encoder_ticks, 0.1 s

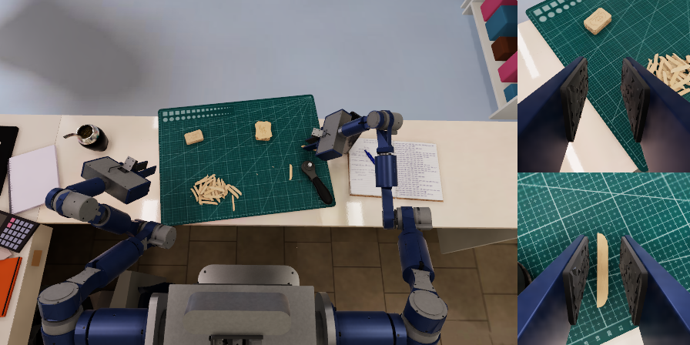R joints -40 75 78 -60 48 96 -65, 580 -214 27, 14 48 -87, 96 -28 0, 22. L joints -127 -108 93 -143 -4 144 15, 425 300 178, 54 -35 -76, -50 -87 5, 24. Camera 70 -22 1127, 34 -1 -94, 1 -100 2
1589,2902,2937,1367,2591,3142,1308,22,606,815,3111,421,2001,3686,2218,24

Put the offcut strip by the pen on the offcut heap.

1590,2904,2939,1377,2591,3139,1306,22,610,810,3115,418,2000,3685,2219,24
